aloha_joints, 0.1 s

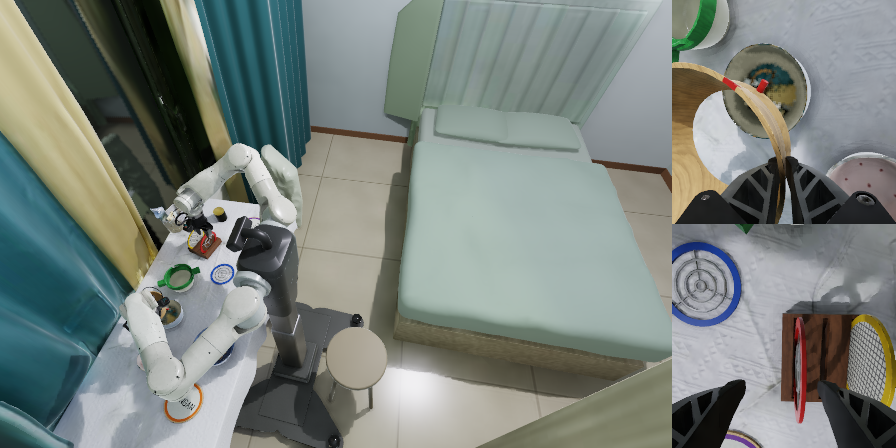R joints 38 -47 -60 -95 56 35 48, 424 -269 155, 0 2 -100, 97 -26 0, 54. L joints 7 -29 -1 -107 5 7 -67, 448 182 166, 24 -19 -95, -74 59 -31, 3. Camera -374 658 1519, 10 -62 -78, -99 -16 0
[0.114, -0.500, -0.016, -1.866, 0.089, 0.126, -1.176, 0.04, 0.663, -0.814, -1.054, -1.659, 0.969, 0.614, 0.830, 0.65]

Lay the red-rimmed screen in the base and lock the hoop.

[0.114, -0.500, -0.016, -1.866, 0.089, 0.126, -1.176, 0.00, 0.658, -0.820, -1.057, -1.643, 0.968, 0.613, 0.839, 0.64]
